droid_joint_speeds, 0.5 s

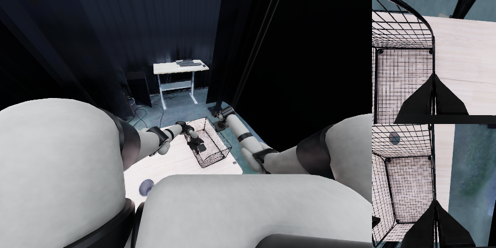R joints -15 9 -13 -88 -17 76 -34, 580 -171 150, 28 11 -95, 39 -92 0, 3. L joints -30 -2 -36 -38 -54 -49 -76, 424 -17 85, -42 -18 -89, -40 92 1, 3. Torso joints 678. Base. Camera 64 60 749, 70 0 -72, 0 -100 0

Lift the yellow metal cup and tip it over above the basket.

[0.00, -0.01, -0.01, 0.01, 0.00, 0.00, 0.02, 0.49, 0.01, 0.00, -0.03, -0.01, 0.04, 0.00, 0.01, 0.49, 0.000, 0.000, 0.000, 0.000]
